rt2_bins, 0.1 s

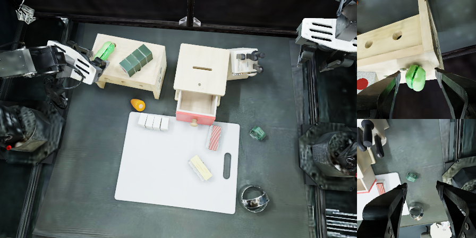R 172 -290 249, -1 -1 -100, -16 -99 1, 41. L 206 248 141, 49 -28 -83, 47 88 -1, 50. Camera -104 -3 728, 25 2 -97, 8 -100 0

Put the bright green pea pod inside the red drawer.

0 128 128 128 128 128 128 81 128 128 128 128 128 128 108
